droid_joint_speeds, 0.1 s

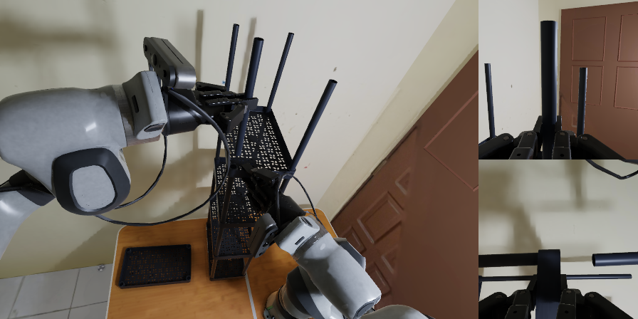R joints 28 -79 21 -144 -29 148 -46, 191 -210 770, 95 31 3, -3 -1 100, 28. L joints -47 0 -25 -67 -18 156 15, 202 -179 963, 18 -98 0, -98 -18 0, 16. Camera -152 2 1174, 65 -35 -67, -32 -93 17

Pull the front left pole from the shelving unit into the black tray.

[-0.03, 0.08, 0.01, 0.19, 0.01, -0.09, -0.03, 0.23, 0.05, -0.13, 0.03, -0.14, -0.20, 0.00, 0.12, 1.00]
